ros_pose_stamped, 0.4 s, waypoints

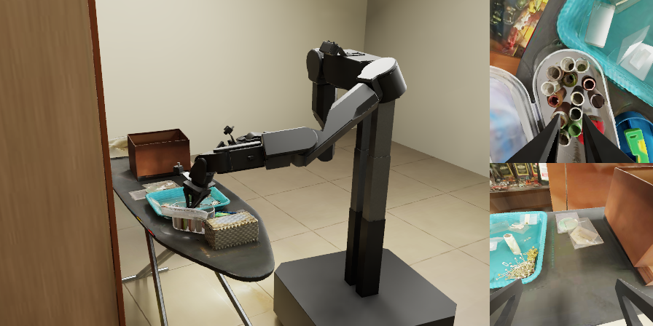R 449 -239 107, 93 -2 -36, -3 -100 -2, 99. L 643 111 85, 27 -21 -94, -76 -65 -7, 23. Camera 1033 1686 823, -32 -88 -34, -94 34 0
right_pose: {position: {x: 0.4486, y: -0.2388, z: 0.1070}, orientation: {x: 0.824, y: -0.017, z: 0.567, w: 0.000}}
right_gripper: {position: 0.0991}
left_pose: {position: {x: 0.6433, y: 0.1114, z: 0.0850}, orientation: {x: 0.892, y: -0.419, z: 0.167, w: 0.037}}
left_gripper: {position: 0.0234}

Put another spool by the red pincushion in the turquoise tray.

left_pose: {position: {x: 0.6421, y: 0.1045, z: 0.0832}, orientation: {x: 0.888, y: -0.427, z: 0.167, w: 0.037}}
left_gripper: {position: 0.0227}
